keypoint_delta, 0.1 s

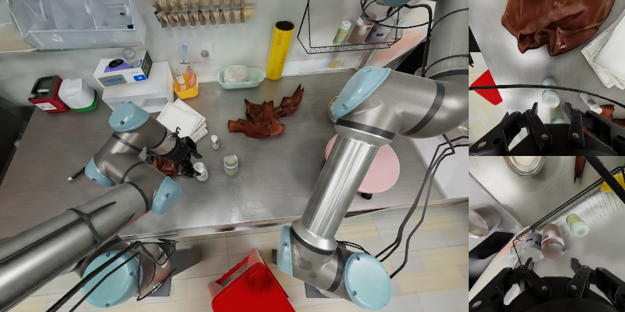R 555 414 840, 28 84 46, -87 2 49, 87. L -134 631 260, 37 93 -1, 1 1 100, 63. Camera 746, 0 90 43, 100 0 0

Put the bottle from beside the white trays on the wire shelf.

R500500500504500498496500502 L494486500500500504500500495
